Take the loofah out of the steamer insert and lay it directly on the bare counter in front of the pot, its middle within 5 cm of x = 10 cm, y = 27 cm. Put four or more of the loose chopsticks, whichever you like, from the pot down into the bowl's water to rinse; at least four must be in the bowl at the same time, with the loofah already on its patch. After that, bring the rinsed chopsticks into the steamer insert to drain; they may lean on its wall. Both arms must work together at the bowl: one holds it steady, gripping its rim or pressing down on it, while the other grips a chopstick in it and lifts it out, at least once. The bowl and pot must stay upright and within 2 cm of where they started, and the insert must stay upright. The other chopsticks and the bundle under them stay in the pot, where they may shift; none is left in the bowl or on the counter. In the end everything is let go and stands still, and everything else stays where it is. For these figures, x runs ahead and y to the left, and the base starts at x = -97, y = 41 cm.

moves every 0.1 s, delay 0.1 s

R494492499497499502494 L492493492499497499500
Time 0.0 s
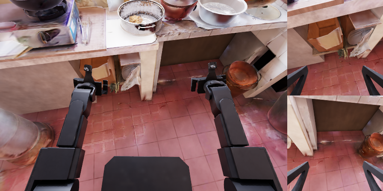C560 R574627349510553584599483499100e579605231 L437632348492556583599514501099e429605231

R488484499494497504495 L483487483497494498500
R480465501494495507487 L473475472497490496500
R476453503493495509490 L464469464496487495500
R473443507494494509484 L460463462497487496500
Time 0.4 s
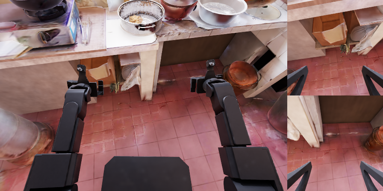C560 R568625345502567575599491506087e579605233 L431628341487563577599510509099e429605227

R474443507493494509490 L459461463498487497500
R473446505492494510485 L459461462498487496500
R470448504493494511491 L461463461497487496500
R471450503493495510485 L460462462497487497500
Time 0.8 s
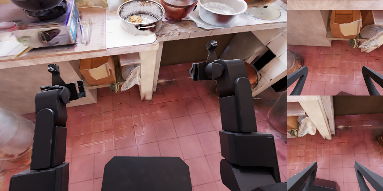C560 R558607345486578561599505516066e578602244 L416616326478570568596505527099e426605219

R473452503492495510491 L461462463497487497500
R479462504496497508490e534476534 L465466468498489498500
R490475504499497501500e546473526 L472471473499491498500
R501486500498497498500 L475476474498491498500
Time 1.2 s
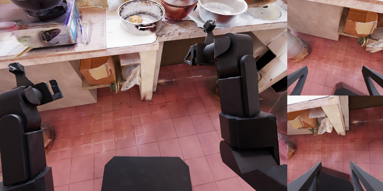C560 R546593345471581550596522520051e581597257 L402604313471576559591501542099e422603215

R498490501 L483483482499495499500
R497489503e519485511 L482483483499495500500e480490492
R500493502e523484508 L479483477497493498500e475488490
R506495502 L474477474497492499500
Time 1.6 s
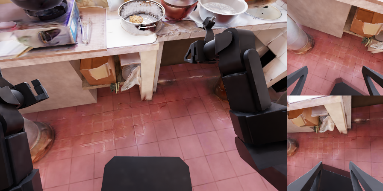C560 R545591344470583548595523521049e590592261 L396599306469579553586500551099e417600213

R503493503 L482481482499495500500
R499494502e515487507 L484483484499496500500e433452480
R500495502e522482508 L483485480496495499500e419435477
R505498500 L483483481493500505500
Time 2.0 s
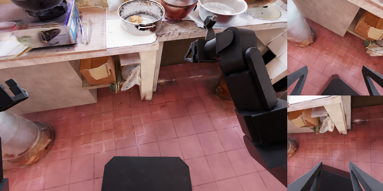C560 R545590345470582548595523521049e595588262 L387592298467582548579496562099e402590208

R503500500 L493488488497499500500
Re516485505 L497495488497498498500e474467492
Re521481507 L496494492497501502500e475469496
R504500500 L498494495498501501500
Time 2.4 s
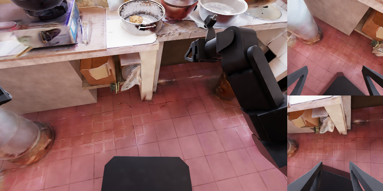C560 R545590345470582548595522522049e600584264 L381587293464583543576499565099e384573204

R502499501 L500498493
R498501500e514485506 L498497493499499499500e486477496
R498501499e517481507 L496494493e482471497
R504500500 L495491494498501502500
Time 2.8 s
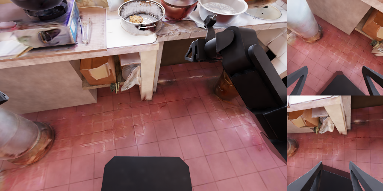C560 R545590345470582549595522522049e604581265 L380587291465584541575498567099e380567203

L499496494498500499500
R499502499 L498497493e489479498
R499502499e511487505 L499497496e489480499
Re511487505 L498494497498501503500
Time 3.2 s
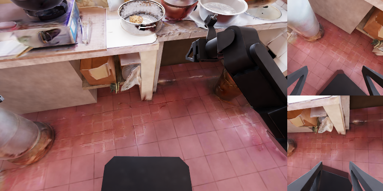C560 R546590345470582549595522521049e606578266 L379586289466585539574499567099e376560203

R504499501 L502497500
L502497501
L502497501
L502498501
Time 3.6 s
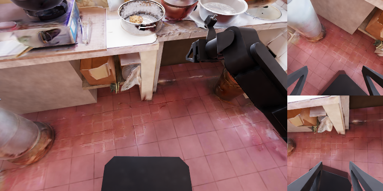C560 R546590345471582549595521522049e609575267 L378585289464585539574500568099e374557203

L502499500
hold
hold
hold
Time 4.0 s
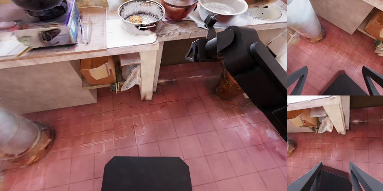C560 R546590345471582549595521522049e609575267 L379584289464585539574500567099e374557203

hold
hold
hold
hold
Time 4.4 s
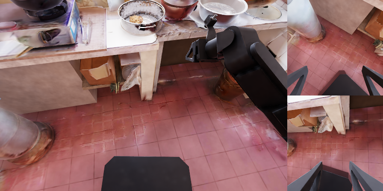C560 R546590345471582549595521521049e609575268 L379584289464585539574500567099e374557204

B505498499
B510497498
B514495497
B518493496
B519492495
B519492495
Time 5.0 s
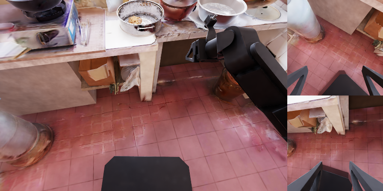C560 R546591346470582549595521522049e609576269 L379585290464585539574500567099e375558204

B519492495
B519492495
B519492495
B520492496
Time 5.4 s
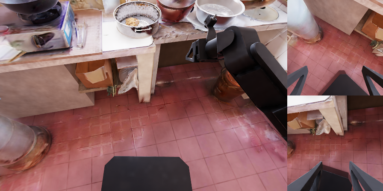C560 R549593346470582548595521524049e613577270 L383587286463585538573500569099e380560200

B520492496
B520492495
B519492495
B519492495
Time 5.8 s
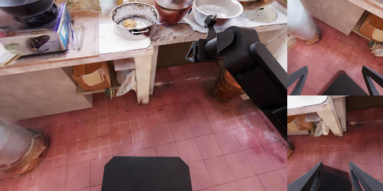C560 R547589345471582549595521522049e610574268 L380584289464585539574500567099e376556203

B519492495
B519492496
B519492496
B519492495
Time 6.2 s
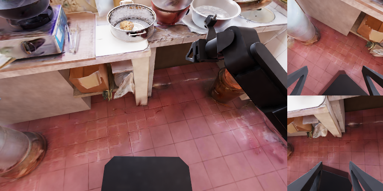C560 R548591347470582548595521523049e611576271 L381586289463585539573500568099e378558203

B519492495
B519492495
B520492495
B520492496
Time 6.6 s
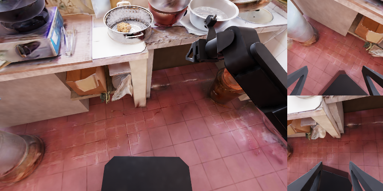C559 R547589345470582548595521522049e610574268 L380584288464585539574500568099e376556202

B520492496
B519492496
B519492496
B519492495
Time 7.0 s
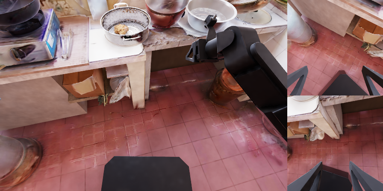C560 R547592347470582548595521522049e611577270 L380586290464585539574500567099e376559204

B519492495
B519492495
B519492495
B519492496
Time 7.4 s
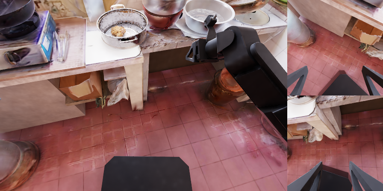C560 R550586347471582549595521522049e612571269 L382580290464585539574500567099e378553204

B519492495
B520492495
B520492495
B520492496
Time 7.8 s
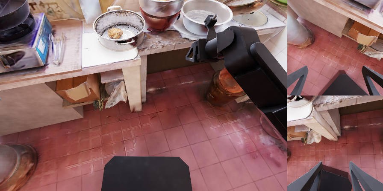C560 R549590345470582548595521522049e612575268 L382585288464585539574500568099e377557202

B519492496
B519492495
B519492495
B519492495
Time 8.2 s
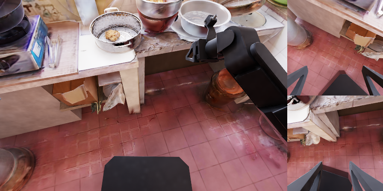C560 R547590345470582548595521522049e610575268 L380585288464585539574500568099e376557202

B519492495
B520492496
B520493496
B520493495
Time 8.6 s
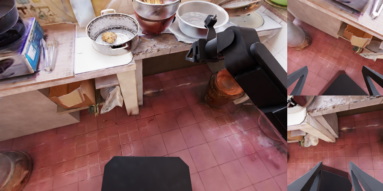C560 R549591347471582549595521521049e611575269 L381585292464585539575500567099e376558206

B519492495
B519492495
B519492495
B519492496
